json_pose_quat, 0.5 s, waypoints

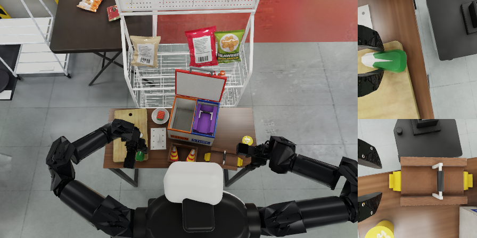R 280 -301 65, 4 17 -99, 98 -19 0, 47. L 357 249 50, 0 0 -100, 21 98 0, 37. Camera 9 43 1347, 38 0 -93, -3 -100 -1
{"right": {"position": [0.280, -0.301, 0.065], "rotation": [0.053, -0.770, -0.633, -0.067], "gripper": 0.047}, "left": {"position": [0.357, 0.249, 0.050], "rotation": [0.002, 0.105, 0.994, 0.001], "gripper": 0.037}}

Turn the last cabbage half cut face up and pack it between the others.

{"right": {"position": [0.286, -0.246, 0.089], "rotation": [0.144, -0.752, -0.618, -0.177], "gripper": 0.054}, "left": {"position": [0.353, 0.228, 0.097], "rotation": [0.055, 0.163, 0.983, -0.065], "gripper": 0.032}}
